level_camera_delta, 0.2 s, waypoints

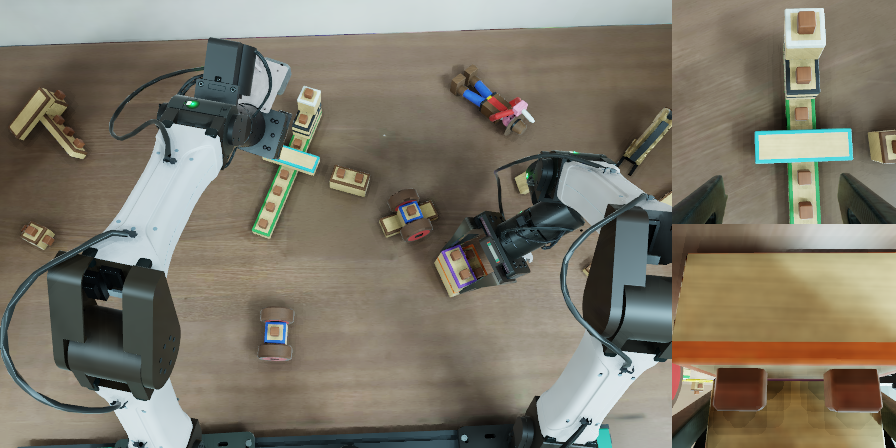R 194 844 244, -70 67 -26, 35 1 -94, 64. L -106 751 439, 20 86 48, 93 -2 -36, 53. Camera 896, 0 94 35, 100 0 0

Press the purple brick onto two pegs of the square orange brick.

R495492505502501503511 L528514534499497502499
